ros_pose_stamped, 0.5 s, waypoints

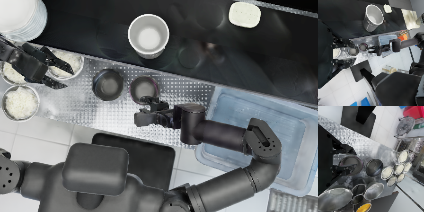R 302 -52 190, 18 55 -82, 93 19 33, 35. L 303 170 556, -8 -50 -86, -94 32 -10, 35. Camera 198 -137 1509, 9 1 -100, 21 -98 0
right_pose: {position: {x: 0.3018, y: -0.0518, z: 0.1898}, orientation: {x: -0.570, y: -0.764, z: -0.286, w: 0.097}}
right_gripper: {position: 0.0354}
left_pose: {position: {x: 0.3032, y: 0.1705, z: 0.5564}, orientation: {x: 0.551, y: -0.792, z: 0.190, w: 0.183}}
left_gripper: {position: 0.0355}

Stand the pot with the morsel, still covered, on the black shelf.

right_pose: {position: {x: 0.2918, y: -0.0468, z: 0.1577}, orientation: {x: -0.617, y: -0.728, z: -0.285, w: 0.086}}
right_gripper: {position: 0.0361}
left_pose: {position: {x: 0.3033, y: 0.1705, z: 0.5565}, orientation: {x: 0.551, y: -0.792, z: 0.190, w: 0.182}}
left_gripper: {position: 0.0358}
